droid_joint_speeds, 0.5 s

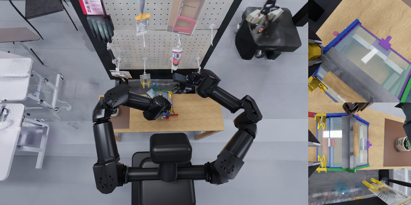R joints -75 -45 78 -97 -30 42 60, 496 -112 312, -1 50 -87, 100 3 0, 25. L joints -105 11 -124 -110 -149 -37 46, 364 -12 237, 0 0 -100, 65 -76 0, 26. Camera 63 48 1354, 32 -1 -95, -3 -100 0

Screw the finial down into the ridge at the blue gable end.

[0.00, 0.00, 0.00, 0.00, 0.00, 0.00, 0.00, 0.76, 0.01, 0.05, -0.05, 0.04, -0.36, 0.40, 0.16, 0.79]
